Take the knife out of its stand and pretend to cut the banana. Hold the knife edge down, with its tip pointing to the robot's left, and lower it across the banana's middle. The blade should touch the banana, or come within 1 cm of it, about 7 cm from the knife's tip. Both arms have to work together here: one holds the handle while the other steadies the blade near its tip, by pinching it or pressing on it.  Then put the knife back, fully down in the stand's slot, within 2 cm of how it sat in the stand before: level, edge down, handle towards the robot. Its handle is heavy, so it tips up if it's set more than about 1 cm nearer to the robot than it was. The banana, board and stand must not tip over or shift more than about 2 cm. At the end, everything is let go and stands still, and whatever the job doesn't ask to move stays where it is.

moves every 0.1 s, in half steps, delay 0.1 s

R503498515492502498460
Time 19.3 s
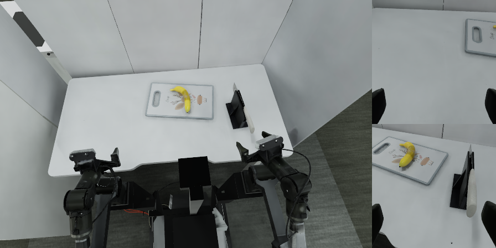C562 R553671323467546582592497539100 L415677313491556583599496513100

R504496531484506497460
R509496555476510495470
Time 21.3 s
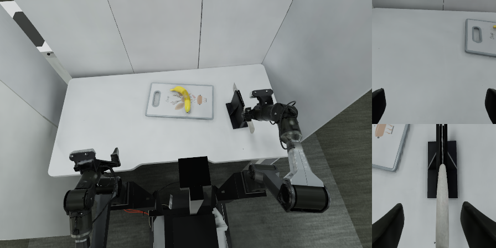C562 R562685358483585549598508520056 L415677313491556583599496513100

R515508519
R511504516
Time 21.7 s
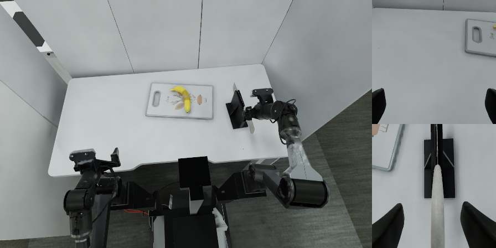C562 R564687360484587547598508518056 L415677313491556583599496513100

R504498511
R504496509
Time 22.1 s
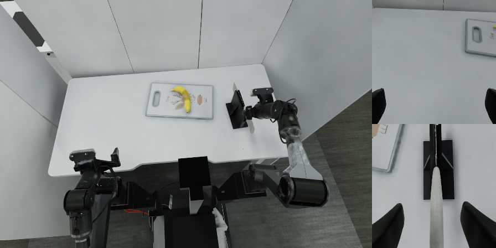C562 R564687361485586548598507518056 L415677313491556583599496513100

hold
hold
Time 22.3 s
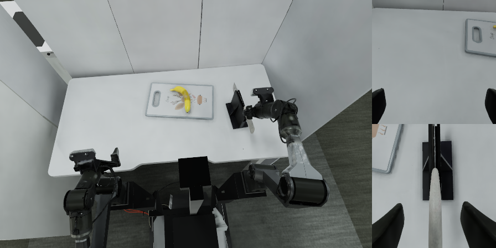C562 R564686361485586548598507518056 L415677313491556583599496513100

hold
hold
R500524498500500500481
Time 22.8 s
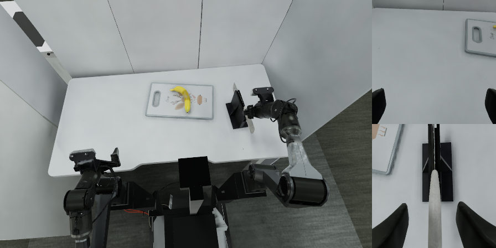C562 R564687361485586549598507518043 L415677313491556583599496513100

R497548493
R497546493
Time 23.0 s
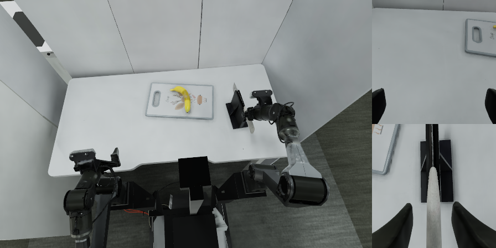C562 R565691361485586549598507517038 L415677313491556583599496513100

R495546493500500500500
R495540493
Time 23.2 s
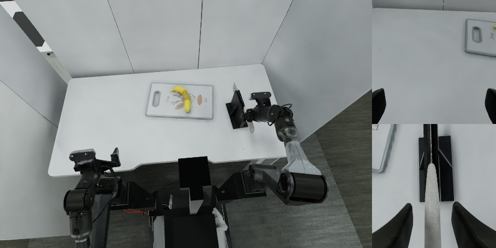C562 R565695361486586549598507516038 L415677313491556583599496513100

R495530493
R495528493
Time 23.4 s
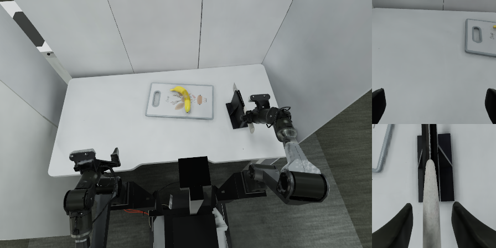C562 R565698361486586550598507516038 L415677313491556583599496513100

R495526493
R495526493
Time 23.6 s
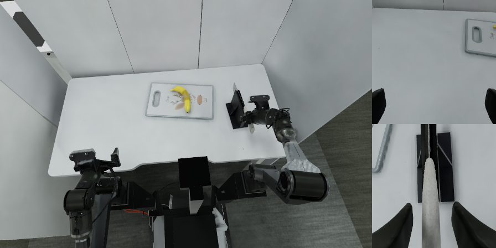C562 R565699361486586550599507516038 L415677313491556583599496513100

R495526493
R495528493
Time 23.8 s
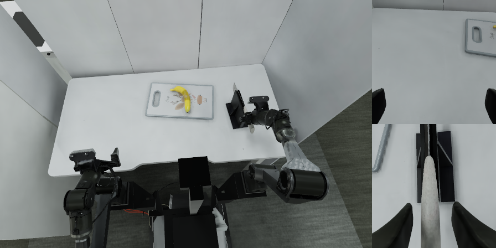C562 R565700361486585550599507516038 L415677313491556583599496513100

R495522493
R495516493
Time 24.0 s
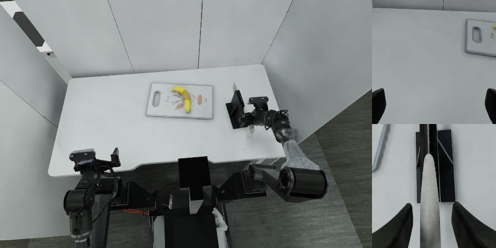C562 R565702362486585550598507516038 L415677313491556583599496513100

R496510491
R496510491
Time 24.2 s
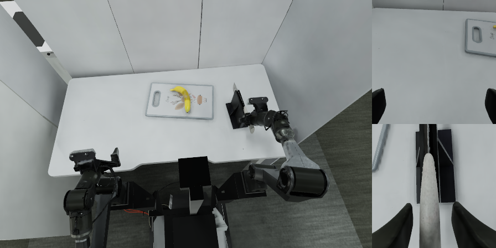C562 R565702362486585550598507516038 L415677313491556583599496513100

R496510491
R496510491
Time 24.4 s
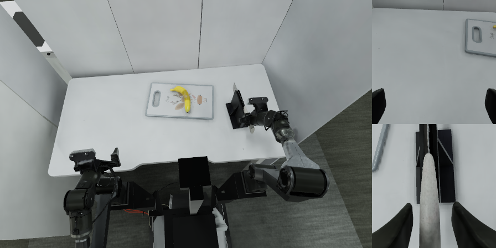C562 R565702362486585550598507516038 L415677313491556583599496513100

R495508493
R497504495
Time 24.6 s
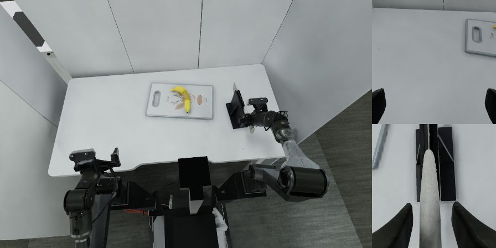C562 R565703361486586549598507516038 L415677313491556583599496513100

hold
hold
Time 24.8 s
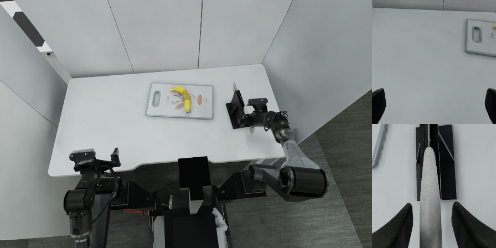C562 R564704361486586549598507516038 L415677313491556583599496513100

hold
R498500500500500500462 L500500500500500500460
R496500499500500500462 L500500500500500500460
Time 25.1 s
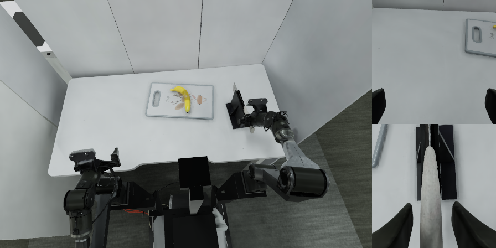C562 R564704361485586549598507516031 L415677313491556583599496513092

R498488500500500500477 L505488505497506504460
R500476500500500500483 L510478510495512505478
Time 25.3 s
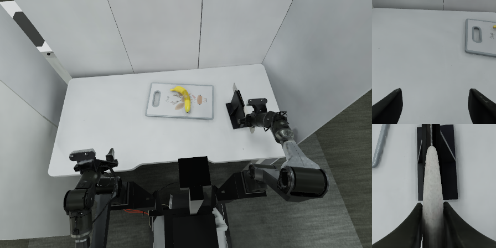C562 R564704361485586549598508516017 L415677313491556583599497513059

R502454498500500498483 L518462520490520510491
R504432501502500498483 L525452527487526512500
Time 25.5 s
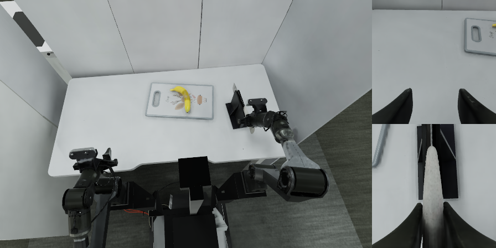C562 R564703360485587548598508516017 L416675314492557582599499510044

R505416503 L535442542487534514500
R505410503 L541436551485540515500
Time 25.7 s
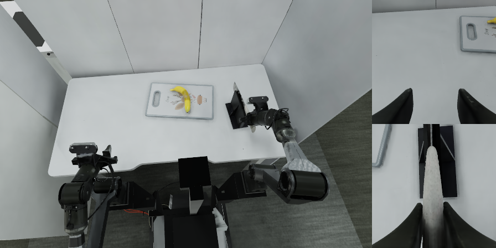C562 R564700360485587547598508516017 L417672316494559581600502505044

R495422513504492499490 L543440560485540515500
R487434524505482497490 L542444564487540516500
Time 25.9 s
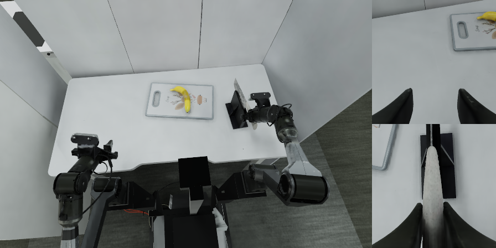C562 R564693360485587547598508517017 L420666320501563577599508492044

R487452526507480497490 L536458552490532510500
R479470535507472497490 L534464556492530509500
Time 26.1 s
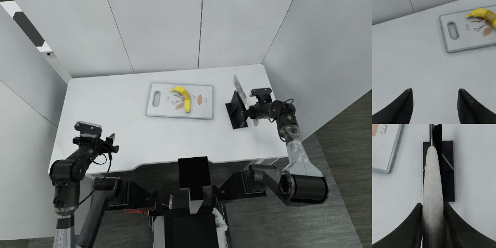C562 R563688362484586548598507521017 L424661325506566575597513481044

R469482541506468499490 L538466563492532509500
R469484541506468499490 L537470560492532509500
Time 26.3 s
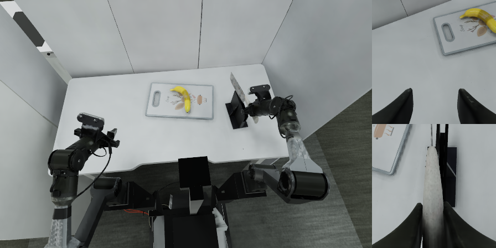C562 R562687365481586547596506528017 L426658329510569572595514473044

R469484545508466500490 L540474565494532509500
R468484549509464498490 L541476569494534509500
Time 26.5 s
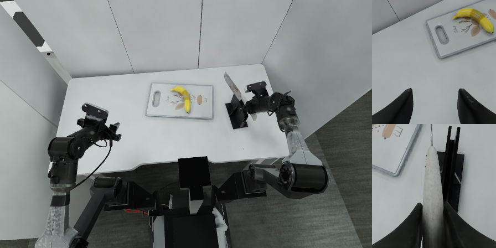C562 R559687368477586546593506537017 L429656334514571569592517464044

R468486547509466498490 L540480567495530507500
R466486546509466498490 L541484571495532507500
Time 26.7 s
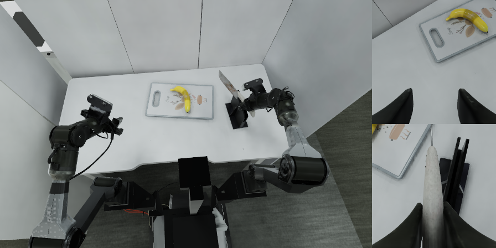C562 R557687371473585544589505546017 L431654340518573566588519456044

R466486548511464498490 L544488574495532505500
R469484545508466500490 L541492569495530505500
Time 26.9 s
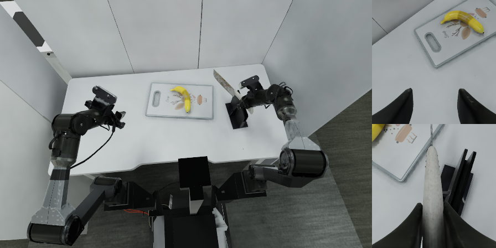C562 R554687375470585543584503554017 L434653345521575563583520448044

R467484544508466500490 L545498570497530505500
R464486546508464500490 L547502573497532505500
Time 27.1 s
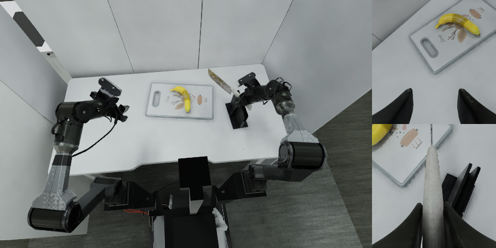C562 R552687379466584541579502561017 L437653351525576560578521441044

R465486542508466500490 L544504568497528504500
R465486542508464500490 L545510570498528502500
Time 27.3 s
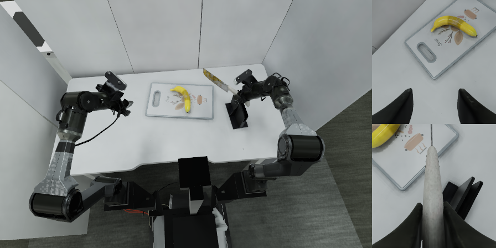C562 R549687382463584539573500568017 L440654357528578556573521435044

R465486544508462500490 L547512571498530502500
R465486540506464499490 L546512566498528502500
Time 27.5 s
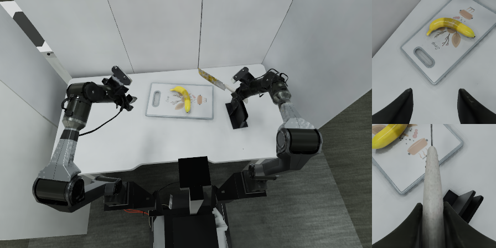C562 R547687386460584537566499575017 L443655363531579553567521429044

R465488540506464501490 L548518565500528502500
R464488540506464501490 L550524565500528502500
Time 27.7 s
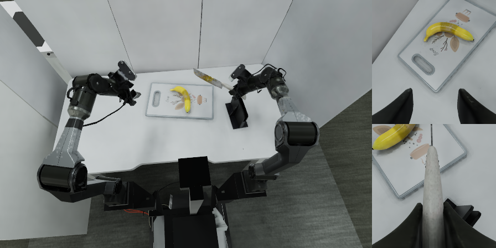C562 R544687389457584534559498581017 L446657369534580549561521424044

R466490536506466501490 L547526558498526500500
R466492536508464500490 L547530560500526500500
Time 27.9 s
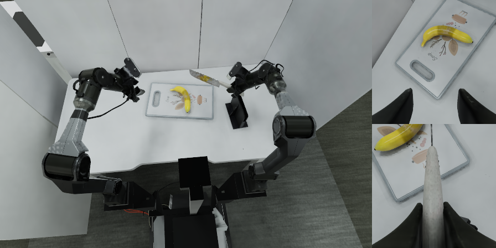C562 R542688393454583530551497586017 L450659374537581546555521419044

R466494538508462500490 L549532561500528500500
R467494534506464501490 L548532556500526500500
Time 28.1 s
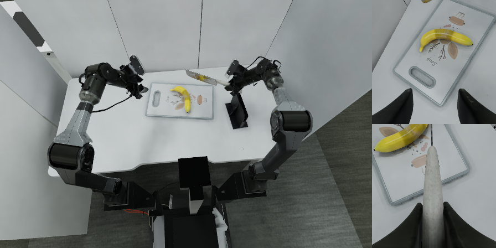C562 R540688395452583529545495589017 L452661377538581544551521416044

R467498534506464501490 L548536555500526498500
R467502534506464501490 L551542553500526498500
